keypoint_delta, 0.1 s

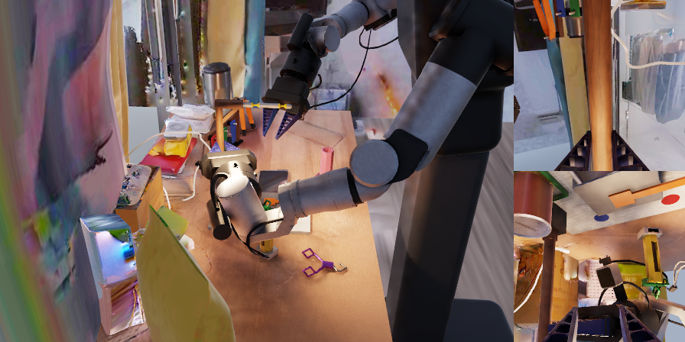R 34 589 1181, -38 67 -64, 86 0 -51, 33. L -85 579 1105, -22 6 97, -98 0 -22, 17. Camera 759, 0 51 86, 100 0 0

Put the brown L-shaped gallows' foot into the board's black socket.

R500500500496500502504500498 L500501500485500497515500504
